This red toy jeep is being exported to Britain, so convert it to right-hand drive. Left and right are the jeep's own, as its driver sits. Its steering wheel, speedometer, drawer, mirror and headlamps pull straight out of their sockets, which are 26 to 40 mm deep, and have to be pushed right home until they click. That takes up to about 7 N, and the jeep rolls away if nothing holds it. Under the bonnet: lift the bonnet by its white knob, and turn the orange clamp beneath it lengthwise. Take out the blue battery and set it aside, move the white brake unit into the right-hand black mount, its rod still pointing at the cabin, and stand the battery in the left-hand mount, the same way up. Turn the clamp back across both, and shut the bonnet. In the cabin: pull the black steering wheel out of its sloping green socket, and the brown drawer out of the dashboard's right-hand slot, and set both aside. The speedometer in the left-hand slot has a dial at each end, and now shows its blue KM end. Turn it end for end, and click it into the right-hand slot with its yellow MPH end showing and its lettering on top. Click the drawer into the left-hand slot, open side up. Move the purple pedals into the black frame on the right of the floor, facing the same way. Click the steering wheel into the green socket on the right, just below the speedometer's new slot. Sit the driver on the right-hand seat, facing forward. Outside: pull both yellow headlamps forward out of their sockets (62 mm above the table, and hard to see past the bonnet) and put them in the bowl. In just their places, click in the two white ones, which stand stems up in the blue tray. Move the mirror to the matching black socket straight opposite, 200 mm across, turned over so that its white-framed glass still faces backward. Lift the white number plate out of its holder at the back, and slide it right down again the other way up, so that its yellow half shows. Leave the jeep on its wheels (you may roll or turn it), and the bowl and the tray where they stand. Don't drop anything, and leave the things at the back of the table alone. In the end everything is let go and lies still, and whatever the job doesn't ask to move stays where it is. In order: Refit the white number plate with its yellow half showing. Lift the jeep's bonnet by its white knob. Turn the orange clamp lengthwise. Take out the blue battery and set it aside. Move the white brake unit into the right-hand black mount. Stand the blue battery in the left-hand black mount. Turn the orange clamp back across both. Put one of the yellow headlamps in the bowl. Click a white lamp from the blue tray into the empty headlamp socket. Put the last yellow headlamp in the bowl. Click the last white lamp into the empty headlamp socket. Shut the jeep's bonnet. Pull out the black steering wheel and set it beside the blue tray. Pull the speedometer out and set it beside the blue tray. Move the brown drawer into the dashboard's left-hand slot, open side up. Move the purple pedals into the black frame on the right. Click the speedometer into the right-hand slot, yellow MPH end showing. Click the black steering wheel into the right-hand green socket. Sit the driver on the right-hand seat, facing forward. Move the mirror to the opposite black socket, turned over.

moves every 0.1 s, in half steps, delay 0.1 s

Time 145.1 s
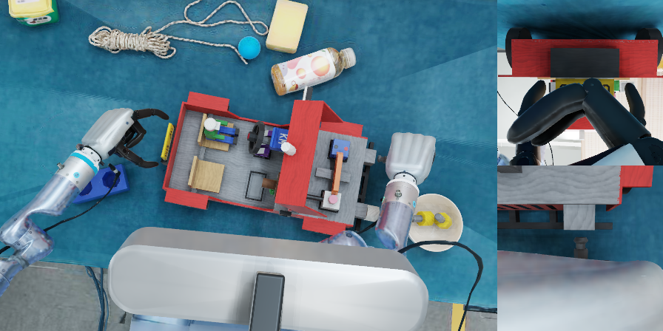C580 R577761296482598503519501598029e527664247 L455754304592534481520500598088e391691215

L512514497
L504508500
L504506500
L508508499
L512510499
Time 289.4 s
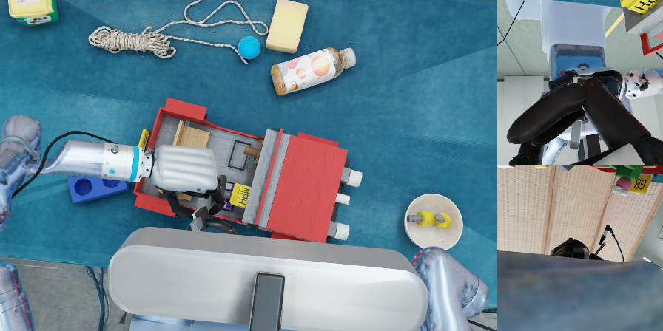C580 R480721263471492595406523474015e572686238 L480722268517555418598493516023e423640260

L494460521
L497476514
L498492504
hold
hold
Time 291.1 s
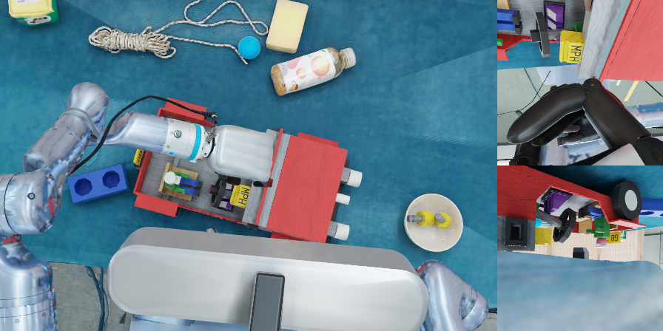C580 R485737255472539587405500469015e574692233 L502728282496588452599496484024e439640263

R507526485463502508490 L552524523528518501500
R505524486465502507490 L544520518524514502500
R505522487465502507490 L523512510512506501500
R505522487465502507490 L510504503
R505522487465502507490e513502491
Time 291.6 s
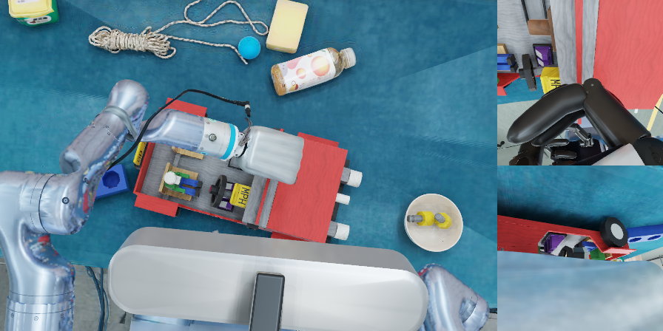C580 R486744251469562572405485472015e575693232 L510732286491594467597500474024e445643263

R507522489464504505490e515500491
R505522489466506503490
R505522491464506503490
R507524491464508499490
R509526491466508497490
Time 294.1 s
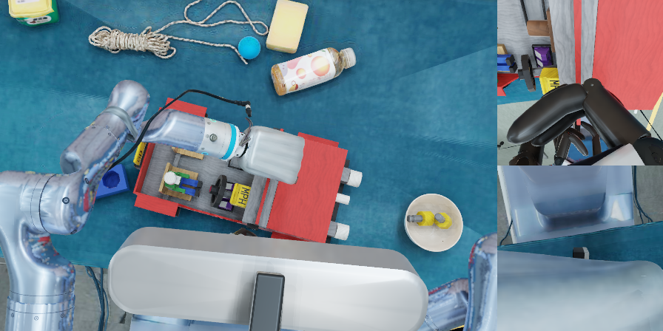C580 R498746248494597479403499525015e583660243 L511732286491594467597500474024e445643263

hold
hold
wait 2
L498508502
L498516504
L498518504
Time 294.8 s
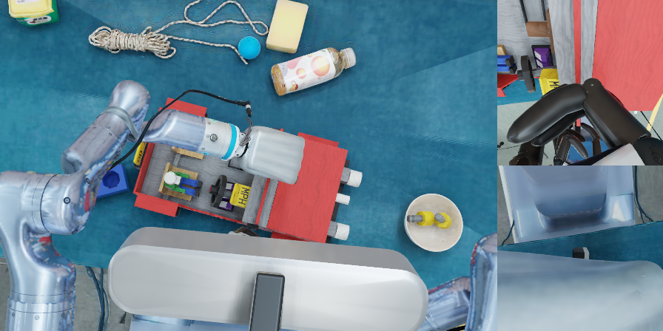C580 R498746248494597478403499524015e583658243 L511733287492594467597500474024e445644263

L498510500
L498510500
L498512502
L498516502
L498514502
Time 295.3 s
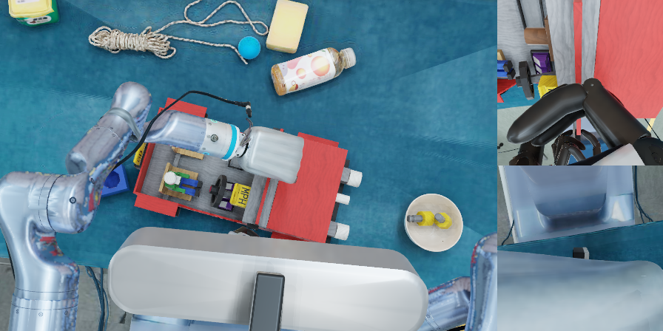C580 R498746248494597478403499524015e583658243 L511736287492594468597500474024e446647264

L498510502498500502477
L498504500498500502477
hold
hold
hold
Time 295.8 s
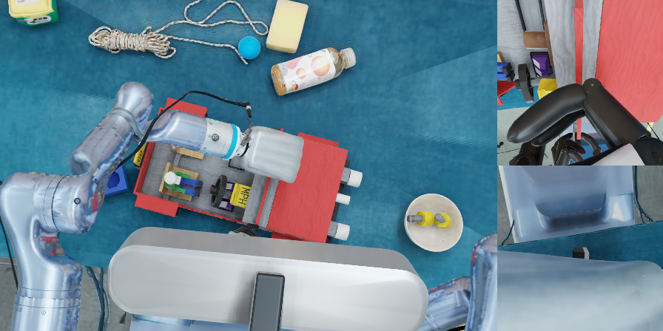C580 R498746248494597478403499524015e583659243 L511737287491594467597500474006e446649264

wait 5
R500502500502502502490
R500502502
R500502500504502502490
hold
R500502500504502502490
hold
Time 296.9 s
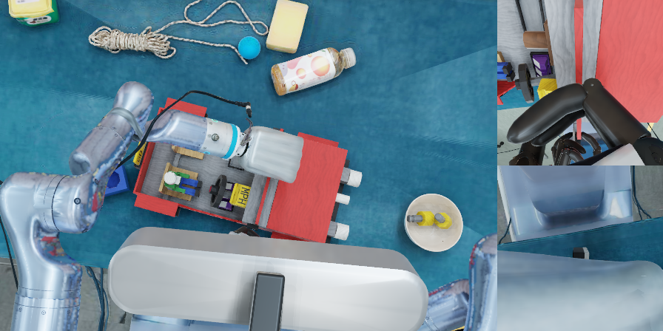C580 R498746249493598482403497526015e583661242 L511737287491594467597500474006e446649264

R500504500504502502490
R500502502
R502502504
R503502510
R503502512
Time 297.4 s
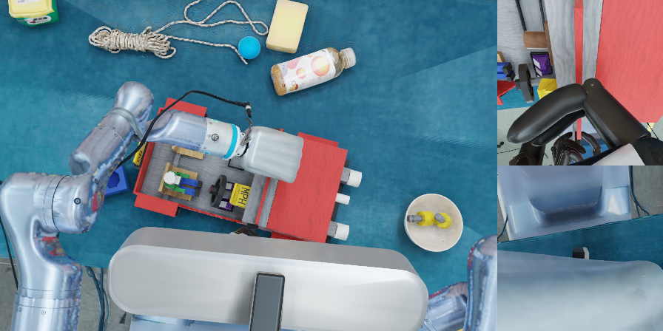C580 R498746249492598484404496527015e583663242 L511737287491594467597500474006e446649264

R501500512
R503498514
R504498518
R504498518
R504498522
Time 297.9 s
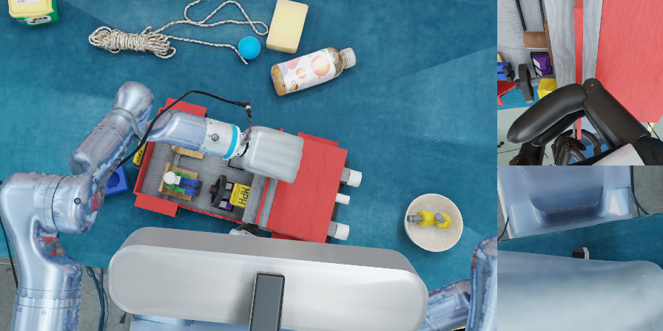C580 R498747250492598482403497526015e584661242 L511737287491594467597500474006e446649264

R506496526
R507496528
R507498533506502499490
R500500500500500500490
R500500500500500500490
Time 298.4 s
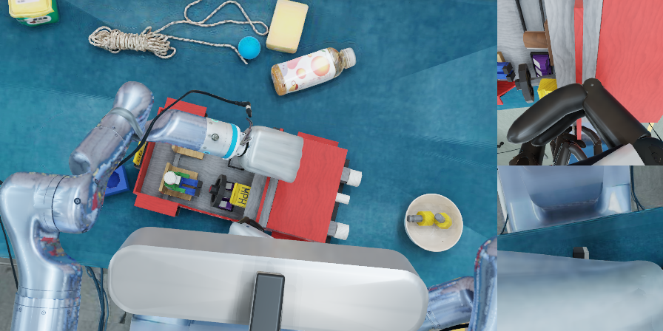C580 R499747253492598483403497526015e584660242 L511737287491594467597500474006e446649264

hold
R503500510
hold
hold
R501500506
R501498512504502500490
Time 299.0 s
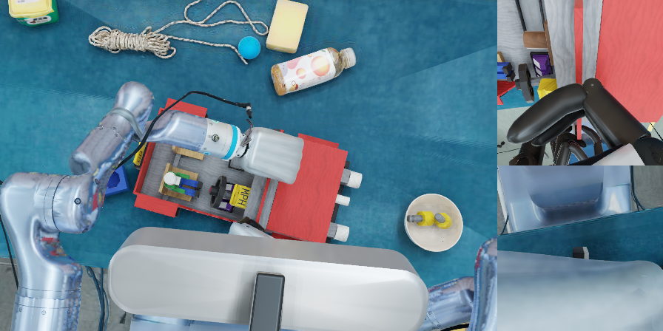C580 R499747253492598482404496526015e584660242 L511737287491594467596500474006e446649264

R501498512
R501498512
R503498516
R503498516
R503498516
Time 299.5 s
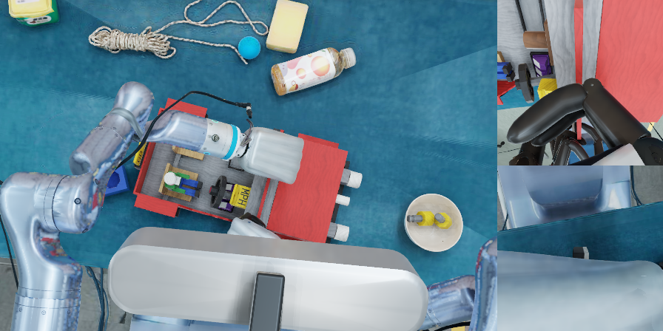C580 R500747255492598483404497527015e584659242 L511737287491594467597500474006e446649264

R502498518
R504498522
R506498524
R510494525506504497490
R512492525508504497490
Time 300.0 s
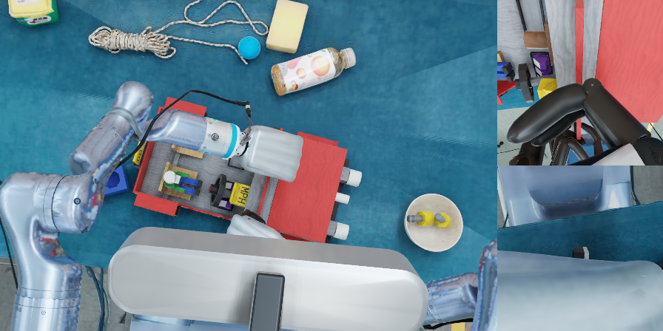C580 R500747256492598483403497526015e585658242 L510737288491594467597501475006e446649264

R513492527506504499490 L499500494
R510494523504504502490 L499500490
R500500500500500500490 L499500488
L499500488
L499500488
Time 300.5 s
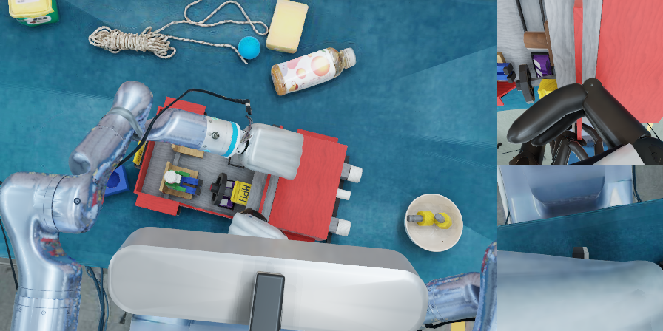C580 R500747257493598482403497525015e585657242 L511737289491594468597501475006e446649264

R502498504 L499500490
R502498504 L499500490
R503498508 L499500490
R503498514 L499500490
R506498518 L499500492
R508496519 L499500492
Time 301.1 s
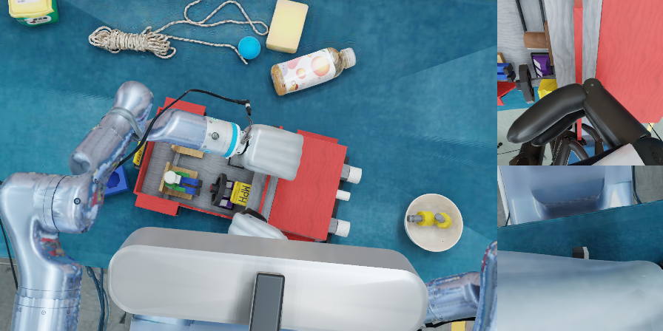C580 R500747257492598481403497525015e585657242 L510737289491594468597501475006e446649264

R514488521506504499490 L499500492
R516486523508506499490 L499500490
R515488527508506499490 L499502490
R511492531506504499490 L495504490
R511492533504502500490 L495504488
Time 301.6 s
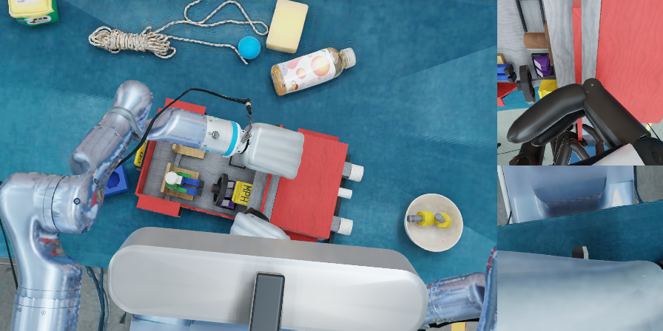C580 R502746257493598482403498525015e586655241 L511737289492594468597500476006e446649264

R511492535508498497490 L495504486
R511492533510500497490 L497504484
R509492531508504497490 L496504482496504500498
R509492529508504499490 L498504480496506500498
R509490529508504499490 L498504480496506500498
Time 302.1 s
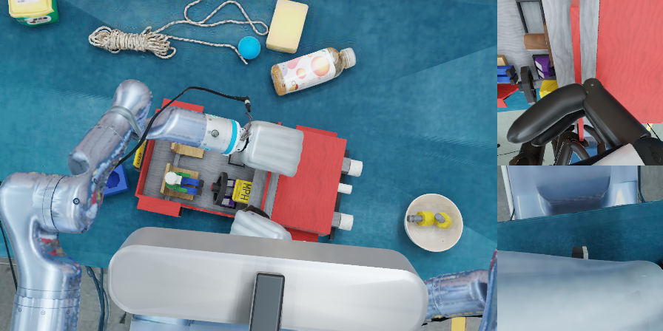C580 R502746258495598481403499522015e586654241 L511737290492595469597501477006e446648264

R507490528508504501490 L498504478496506500498
R507490528506504501490 L498504478496504500498
R507492528506504501490 L498504478496504500498
R507492529508504499490 L498504480496504500498
R507492529508506499490 L498504478496506500498
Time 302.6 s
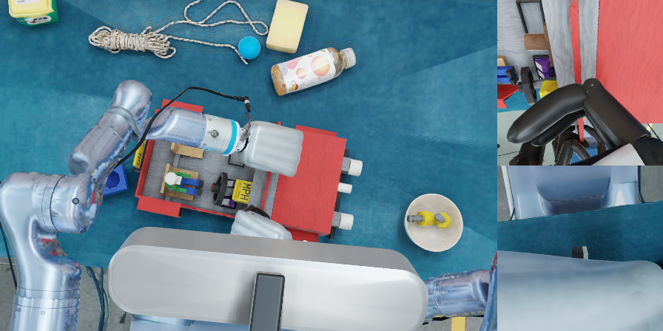C580 R502746258495598481402499522015e586654241 L511737290492595469597501477006e446648264

R507492528508506501490 L498504478494506501498
R507490528506506501490 L498504478494506501498
R507490528506504501490 L498504478496506500498
R507492528506504499490 L498504476496506500498
R507492528508504499490 L498504476496504500498
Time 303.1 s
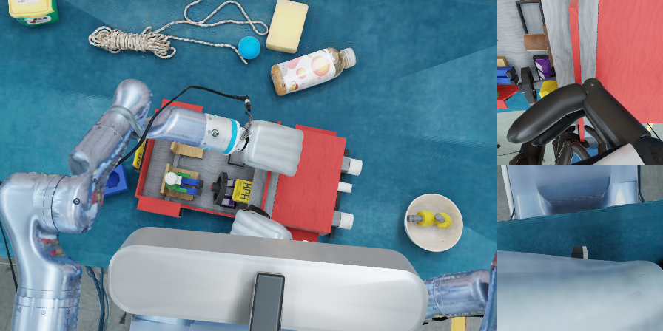C580 R502746258495598481402499522015e586654241 L511737290492595469597501476006e446649264

R507492528508506501490 L498504478494504501498
R507492528506506501490 L500504478494506501498
R506492526506506501490 L500504476494506501498
R506492526506504499490 L498504476494506499498
R506492526508504499490 L498504476494506499498
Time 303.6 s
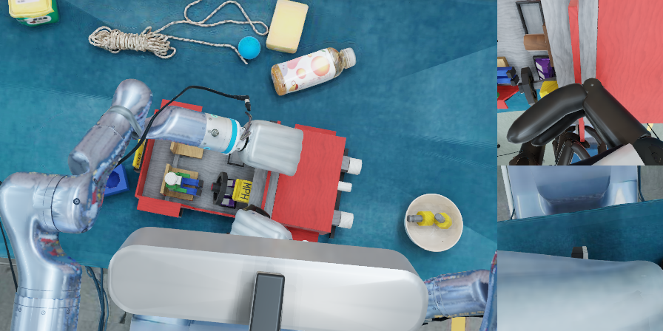C580 R502746258495598481403499523015e586654241 L511737291492595469597501477006e446649264

R506492526508504501490 L500504476496506500498
R506492526506504501490 L500504476496504500498
R507492528506504501490 L498504476494504501498
R507492528508504499490 L498502478494504501498
R507492528508506499490 L500502478494506501498
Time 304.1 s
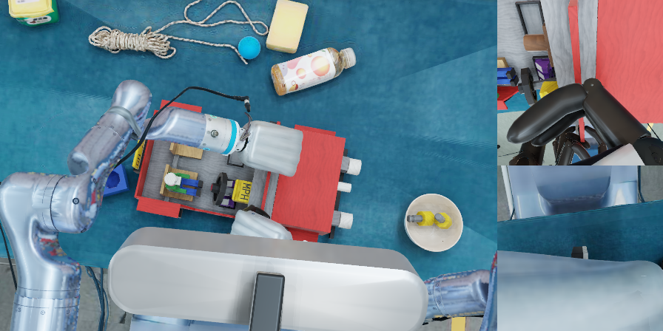C580 R502746258495598482402499522015e586654241 L510737291492595469597501477006e446649264

R507492528506506501490 L500502476494506501498
R506492526506504501490 L500502476496506500498
R506492526506504499490 L500502476496506498498
R507492528506504499490 L500502478494506499498
R507492528506506501490 L500502478494504499498
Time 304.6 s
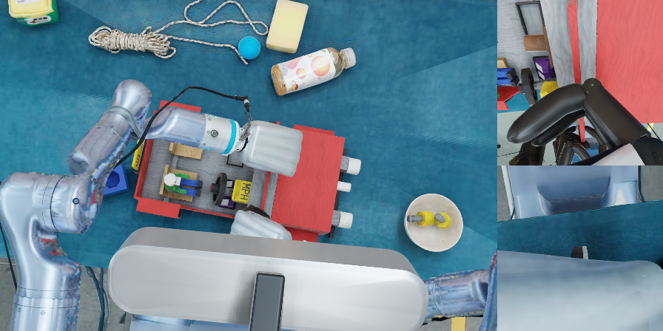C580 R502746258495598481402500522015e586654241 L510737291492595469597501476006e446648264

R507492528508504501490 L502502476496504500498
R507492528508504501490 L500502476496504500498
R507492528508506499490 L500502478494506501498
R507492528506506499490 L502502478494506499498
R507492528506504501490 L502502476494506499498
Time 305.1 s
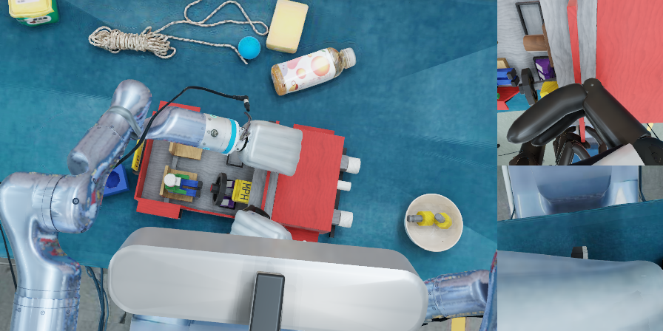C580 R502746258495598481403500523015e586654241 L510737291492595469597501477006e446648264

R507492528506504501490 L500502476496506498498
R506492526508504499490 L502502476496506498498
R507492528508504499490 L502502476494506501498
R507490528506506501490 L500502476494504501498
R507490528506506501490 L500502476494504501498
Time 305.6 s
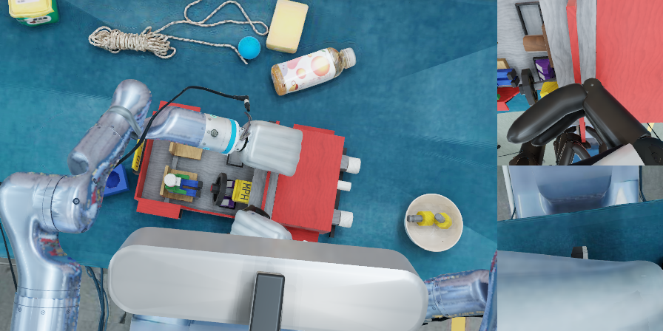C580 R502746258496598481402500522015e586654241 L510737291492595469597501476006e446649264

R507492528506504501490 L502502476494504499498
R507492528506504501490 L502502476494506499498
R507492528508504501490 L502502476494506499498
R507492528508506499490 L502502476494506501498
R505492528508506499490 L500502476494504501498
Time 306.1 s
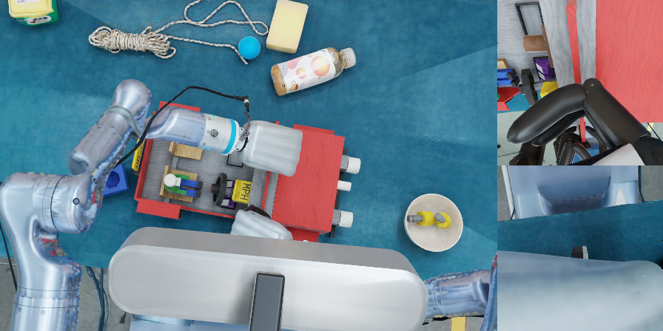C580 R503746258496598482402500522015e586654241 L510737291492595469597501476006e446649264

R505490528506506501490 L500502476494504501498
R507490528506504501490 L502502476494506499498
R507490528506504501490 L502502478496506498498
R507492528508504501490 L502502476496506498498
R507492528508504501490 L500502476494504501498
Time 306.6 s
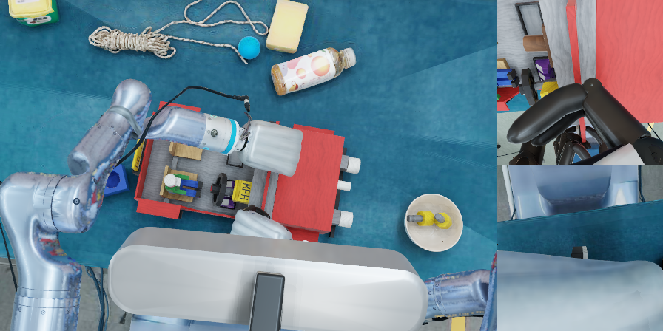C580 R503746258495598481403500522015e586654241 L510737291492595469597501476006e446649264

R505492528508504501490 L500502478494504501498
R505492528506506501490 L500502478494504501498
R505492528506506501490 L500502478494504499498
R505492528506506499490 L502502478494504499498
R505492528508506499490 L502502478494506499498
R507490528506504501490 L502500478496506500498
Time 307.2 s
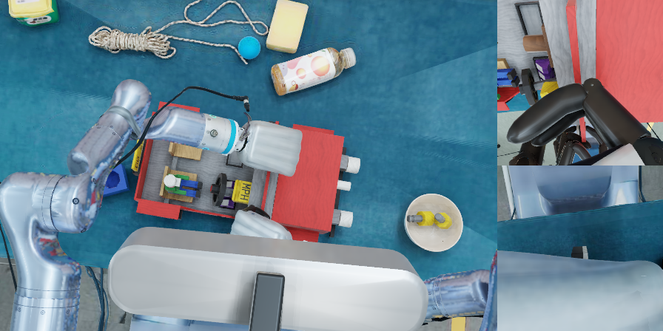C580 R503746258496598481403500522015e586654241 L510737291492595469597501477006e446649264

R506490526506504501490 L502500476496506500498
R507492528508504501490 L502502476494504499498
R505492528508504501490 L502502476494504499498
R505492528508504501490 L500502476494506499498
R502490522506506501490 L502500476494506499498
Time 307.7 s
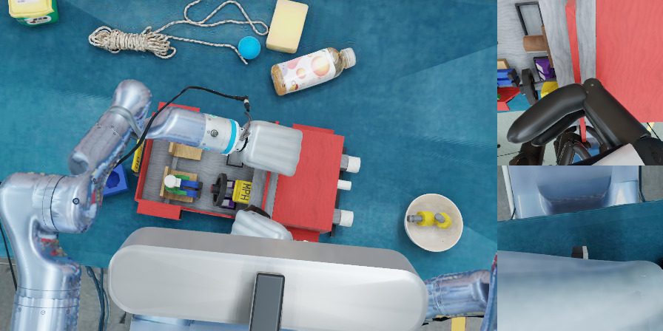C580 R503746258495598481402500522015e586654241 L510737291492595469597501477006e446649264

R501490514506506501490 L502500476494506499498
R499492510506504501490 L502502478496504500522
R499492506506504501490 L500502480496504500522
R499492510506504501518 L500500484496504500512
R496496502502500502518 L504494500
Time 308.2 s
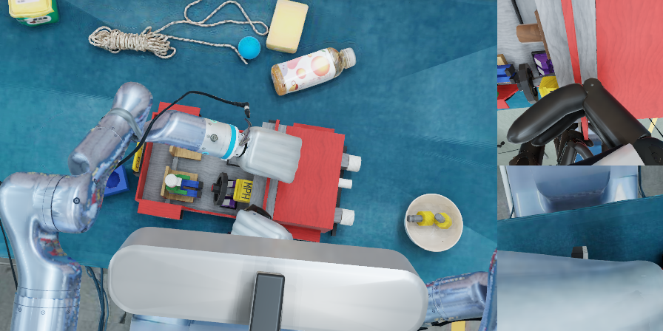C580 R503745259495599484403499524015e586654241 L510738287490594467597501474016e446649264

R496496500500500502514 L504496500
L506496497
L506496497
L506496497
L506496499
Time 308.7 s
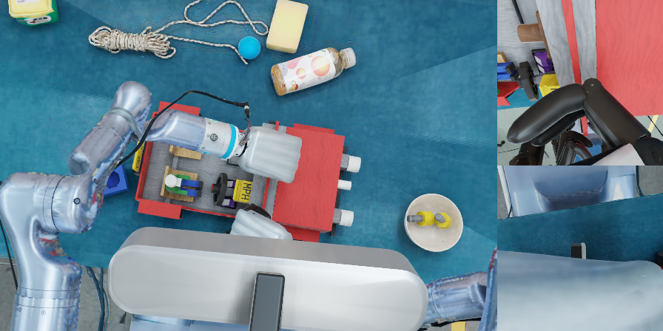C580 R502745259494599485403498525023e586654241 L510738287490594467597501474017e446647264

L504478498
L499458494
R499480492 L482442500502500498540
R499458486 L464438503502500498540
R520444496502500500536 L448436507500500498524
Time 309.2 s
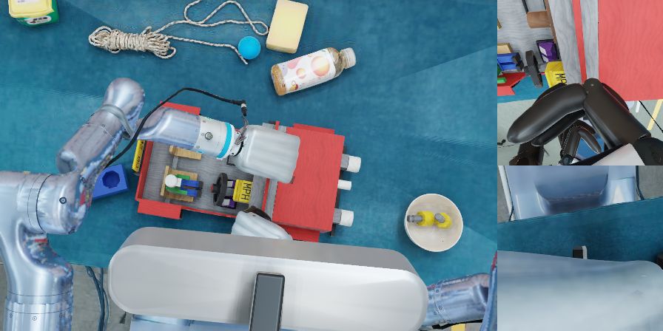C580 R502741257494599484403498524023e588650239 L506728287491594467597501474051e443640263

R543440506502500500536 L444434507500500498508
R557448513502500498520 L453448508500500500505
R561458512504498498505 L466462503
R555468511 L478474502
R553474513 L490486501
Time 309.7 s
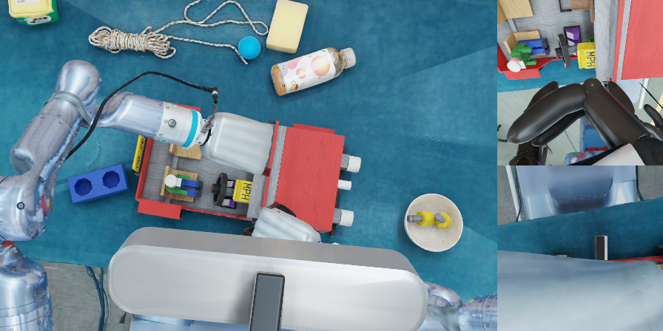C580 R515728258494598484403498525056e595636230 L496717288490594467597501474055e437632261

R551478513 L498494500
R547484514
R539488510
R525492508
R521496506
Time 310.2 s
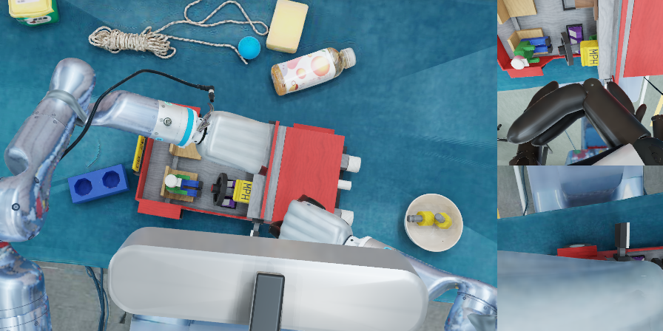C580 R524724261494599484403498525056e598628222 L495717288490594467596501474055e437631260

R520496504
R520498504
R516498504
R514498505
R514496505
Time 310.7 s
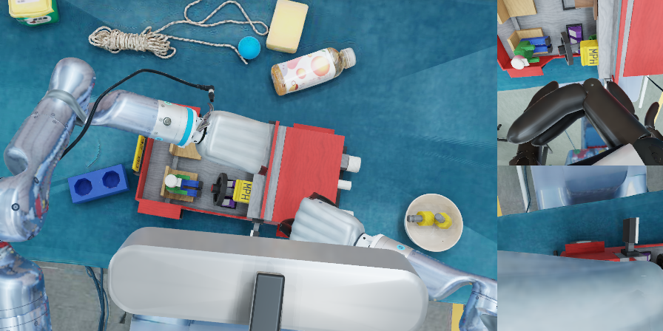C580 R528723262494599485403498525056e598626220 L495716288491594467596500474055e437631260

R514496503
R512498503
R506500501
hold
hold
